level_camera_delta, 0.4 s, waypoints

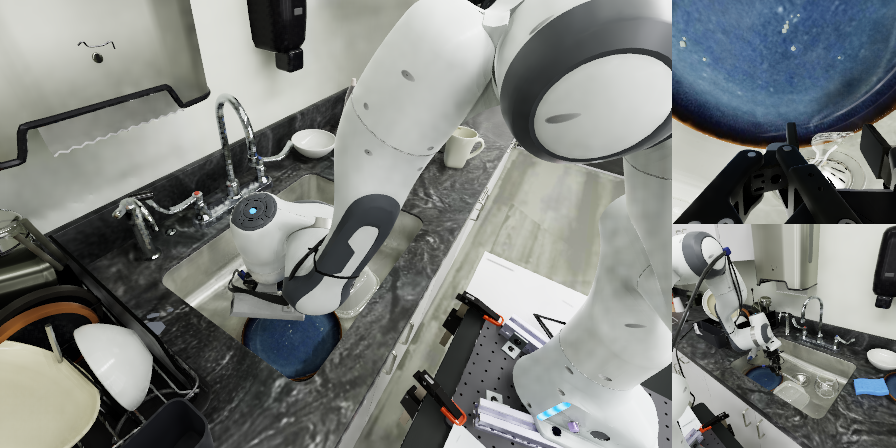R -97 637 464, 2 96 26, -100 0 6, 50. Camera 543, 3 66 75, 100 -5 0

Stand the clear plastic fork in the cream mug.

R500501498499500500461
